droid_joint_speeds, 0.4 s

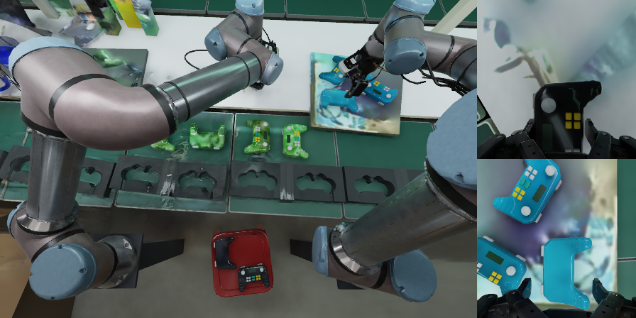R joints 76 -71 100 -119 -88 -95, 595 -400 119, 1 4 -100, -99 14 0, 88. L joints 47 -42 63 -115 -91 80, 679 -49 68, 5 -7 -100, 84 -53 7, 72. Camera 85 0 757, 33 0 -94, 0 -100 0

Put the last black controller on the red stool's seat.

[0.00, 0.00, 0.00, 0.00, 0.00, 0.00, 0.00, 0.00, 0.00, 0.01, -0.01, 0.00, 0.00, 0.64]
